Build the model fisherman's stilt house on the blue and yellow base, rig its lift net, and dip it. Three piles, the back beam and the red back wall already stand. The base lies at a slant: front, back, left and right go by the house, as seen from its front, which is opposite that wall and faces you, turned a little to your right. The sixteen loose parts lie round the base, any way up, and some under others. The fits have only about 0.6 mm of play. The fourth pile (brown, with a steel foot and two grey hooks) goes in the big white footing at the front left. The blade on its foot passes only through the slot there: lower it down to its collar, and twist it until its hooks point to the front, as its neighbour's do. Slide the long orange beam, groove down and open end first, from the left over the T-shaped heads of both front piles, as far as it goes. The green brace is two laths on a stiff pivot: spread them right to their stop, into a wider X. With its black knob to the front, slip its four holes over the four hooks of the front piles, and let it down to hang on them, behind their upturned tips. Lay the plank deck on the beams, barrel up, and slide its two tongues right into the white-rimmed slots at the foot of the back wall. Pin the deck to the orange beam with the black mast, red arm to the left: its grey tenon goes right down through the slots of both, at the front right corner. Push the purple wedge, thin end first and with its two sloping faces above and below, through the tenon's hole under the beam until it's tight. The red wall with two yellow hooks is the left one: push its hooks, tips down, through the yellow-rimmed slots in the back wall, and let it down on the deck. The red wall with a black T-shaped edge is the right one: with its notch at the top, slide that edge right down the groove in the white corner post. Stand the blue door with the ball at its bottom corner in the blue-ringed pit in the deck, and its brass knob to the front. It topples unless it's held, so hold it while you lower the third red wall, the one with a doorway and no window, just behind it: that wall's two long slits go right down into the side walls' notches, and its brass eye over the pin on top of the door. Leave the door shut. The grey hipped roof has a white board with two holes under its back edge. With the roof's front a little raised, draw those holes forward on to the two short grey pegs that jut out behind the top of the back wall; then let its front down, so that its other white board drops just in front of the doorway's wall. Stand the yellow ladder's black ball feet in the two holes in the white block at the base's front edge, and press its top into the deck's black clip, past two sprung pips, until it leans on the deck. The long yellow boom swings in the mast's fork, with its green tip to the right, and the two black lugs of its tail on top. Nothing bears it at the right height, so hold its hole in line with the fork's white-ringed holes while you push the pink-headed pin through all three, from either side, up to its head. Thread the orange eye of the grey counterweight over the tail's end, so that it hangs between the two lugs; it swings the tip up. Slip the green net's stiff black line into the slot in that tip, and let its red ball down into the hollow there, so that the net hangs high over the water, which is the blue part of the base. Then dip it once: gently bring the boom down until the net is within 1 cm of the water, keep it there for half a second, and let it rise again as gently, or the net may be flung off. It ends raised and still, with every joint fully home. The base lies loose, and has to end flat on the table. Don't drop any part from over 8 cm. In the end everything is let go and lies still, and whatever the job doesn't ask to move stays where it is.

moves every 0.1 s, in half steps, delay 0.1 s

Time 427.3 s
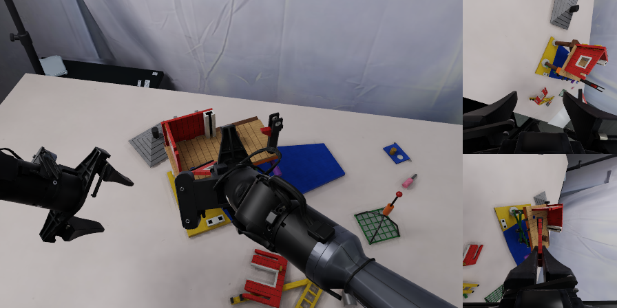C552 R497625336479567571485426565006 L450636326550583525555448565087

R499484533486534537496 L438502506538520532500
R499484533486534537496 L438502506538520532500
R499484533486534537496 L438500506536520533500
R500484535486534537496 L438498506536520535500
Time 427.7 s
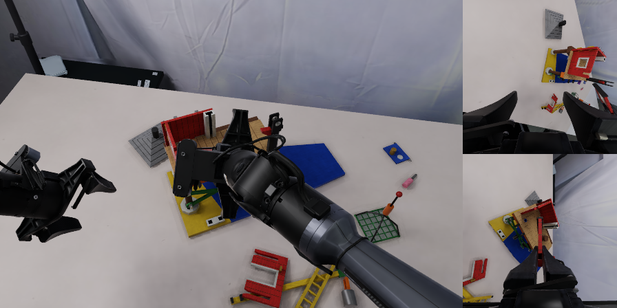C552 R496622342479568570515431571006 L440637326540584536571446546087

R500484535486532537496 L440498506535520537500
R501484532486532537496 L440498506535520537500
R501486532484532537496 L440496506533518539500
R499486533484532537496 L440496504531518539500
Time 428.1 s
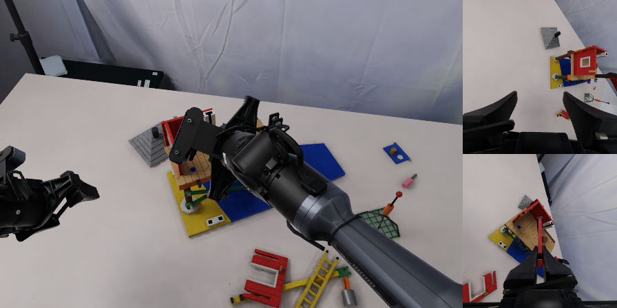C552 R496620347478569569537440571006 L433637326532583545582452530087

R500486535484532539496 L440494502529516542500
R499486533486530539496 L440492502529516542500
R499486533486530539496 L440488502530514544500
R501486532486530537496 L439488500528514544500
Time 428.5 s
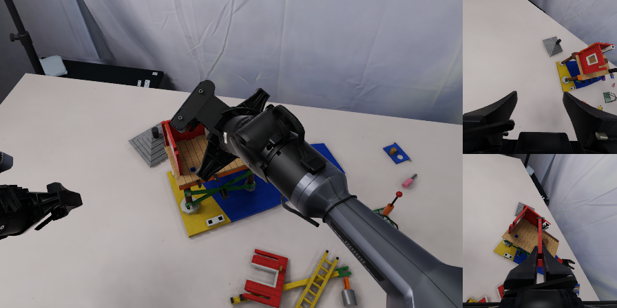C552 R495618352476570567559456567006 L425637325521581555593465515087

R502488534484530537496 L441486500526512544500
R502488534484530537496 L441484498526510544500
R501490532484530539496 L447482497523508541500
R501490532484530539496 L453482498520506537500
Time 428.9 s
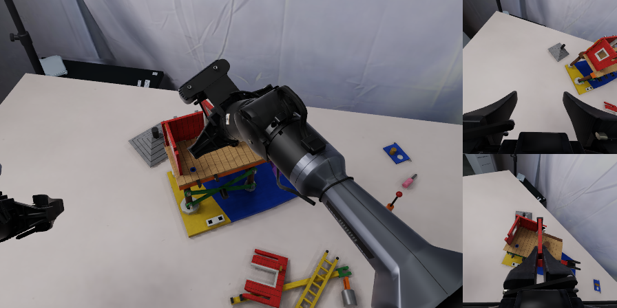C552 R495617357474571566577474559006 L417635324509576565599485504087

R501492532484530539496 L467486499512504526500
R502492534482528537496 L478490502509500515500
R503496530484526535496 L487492504506498509500
R505500528485524533496 L488494504503498506500
